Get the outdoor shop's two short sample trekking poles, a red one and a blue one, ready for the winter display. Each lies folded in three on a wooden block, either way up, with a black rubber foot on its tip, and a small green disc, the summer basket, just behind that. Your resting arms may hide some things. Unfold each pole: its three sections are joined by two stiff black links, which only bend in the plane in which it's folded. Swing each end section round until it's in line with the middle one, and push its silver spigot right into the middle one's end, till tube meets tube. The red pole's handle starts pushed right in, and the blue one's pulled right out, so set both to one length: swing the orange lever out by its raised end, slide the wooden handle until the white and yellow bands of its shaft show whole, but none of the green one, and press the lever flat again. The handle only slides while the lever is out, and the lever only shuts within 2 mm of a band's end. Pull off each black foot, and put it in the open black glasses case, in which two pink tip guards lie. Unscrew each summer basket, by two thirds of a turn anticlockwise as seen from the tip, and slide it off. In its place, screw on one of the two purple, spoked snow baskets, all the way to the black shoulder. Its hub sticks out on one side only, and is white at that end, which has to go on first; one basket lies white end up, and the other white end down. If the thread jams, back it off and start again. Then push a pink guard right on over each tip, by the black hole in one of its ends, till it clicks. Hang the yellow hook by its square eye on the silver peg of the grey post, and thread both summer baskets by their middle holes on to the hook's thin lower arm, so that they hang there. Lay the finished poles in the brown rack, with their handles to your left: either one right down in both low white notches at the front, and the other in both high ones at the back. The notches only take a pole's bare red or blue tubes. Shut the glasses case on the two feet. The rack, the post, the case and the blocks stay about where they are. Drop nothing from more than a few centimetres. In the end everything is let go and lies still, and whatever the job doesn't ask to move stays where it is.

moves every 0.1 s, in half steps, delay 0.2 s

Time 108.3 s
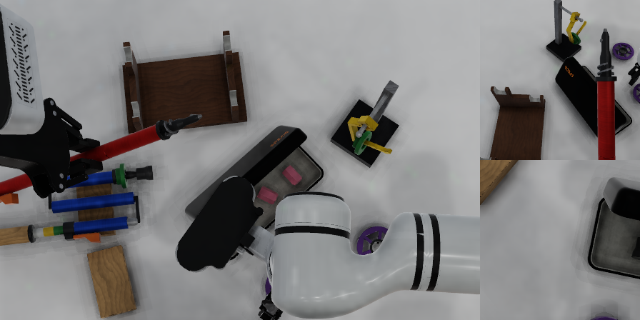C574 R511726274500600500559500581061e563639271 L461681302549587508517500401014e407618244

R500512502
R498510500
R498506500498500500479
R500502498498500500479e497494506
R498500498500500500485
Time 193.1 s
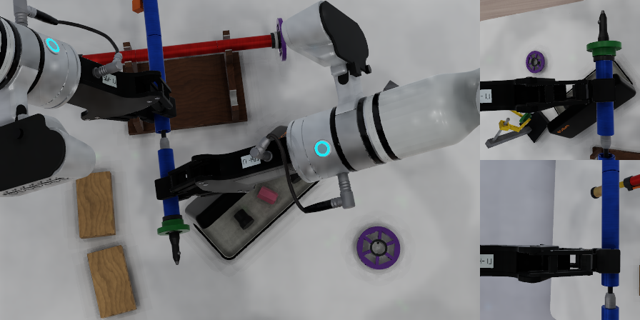C574 R479677293415551488550586509014e581644262 L479677313550586508414550492014e419614257

R496500516
R497500512
R497500508
R497500508
R497500508
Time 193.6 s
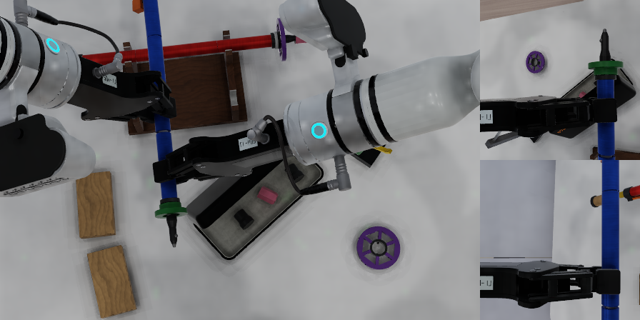C574 R478677297415551488550586509014e580643265 L479677313550586508414550492014e419614257

R498498512
R499498510
R499498508 L501498496
R499498508 L501498494
R499498508 L501498494
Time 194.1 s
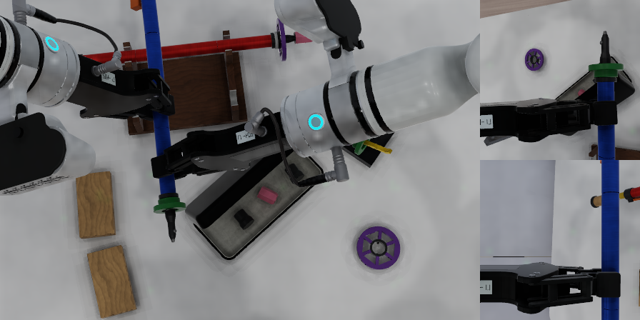C574 R478677298415551487550586509015e579642266 L478677313549587509414550492014e419614257

R499498506 L503498494
R501498506 L503498494
R501498506 L503498494
R499498506 L503498494
R499498506 L503498494
R501498506 L503498494
R501498506 L503498494
R499498506 L503498494
R499498506 L503498494
R500500502 L503498494
R498502498 L503498494
R498502500500502500514 L501498494
R498500500500502500510 L501500494
